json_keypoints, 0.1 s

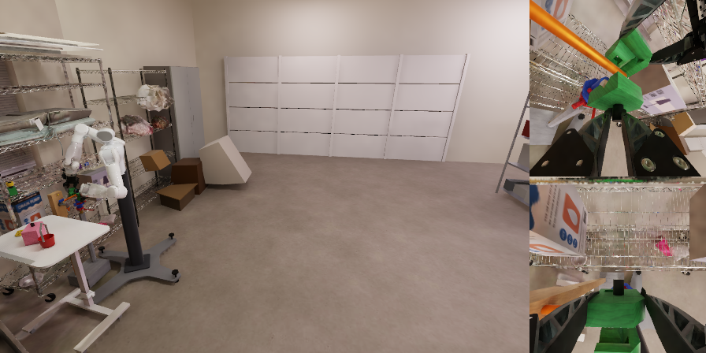R 398 -107 63, 25 -15 -96, -51 -86 0, 68. L 302 -53 19, 36 -79 -50, -36 -61 70, 16. Camera -412 2536 1026, -32 -88 -35, -94 35 0
{"right": {"points": [367.9, -89.0, 177.9, 420.5, -69.1, 63.2, 375.6, -144.6, 63.1]}, "left": {"points": [258.8, 42.0, 78.6, 295.3, -63.6, 31.1, 308.3, -41.7, 6.0]}}

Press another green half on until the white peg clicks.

{"right": {"points": [368.3, -90.5, 166.1, 409.8, -87.5, 51.1, 385.8, -127.7, 50.9]}, "left": {"points": [261.8, 39.9, 76.8, 301.0, -60.9, 23.9, 308.3, -48.6, 9.8]}}
